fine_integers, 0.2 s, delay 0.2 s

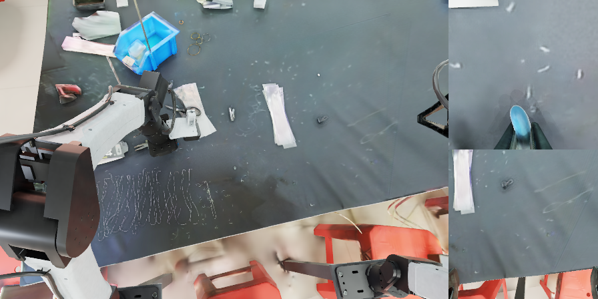R 274 -347 312, 46 3 -89, 0 -100 -3, 98. L 382 181 22, 4 -18 -98, -98 -19 -1, 11. Camera 93 88 655, 39 -8 -92, -9 -99 5
27402,-34663,31236,-30267,46,-7326,9820,38241,18062,2246,23218,-19263,2256,1149

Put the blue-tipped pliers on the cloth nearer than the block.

27395,-34658,31235,-30267,47,-7321,9820,38241,18062,2246,23218,-19263,2257,2162
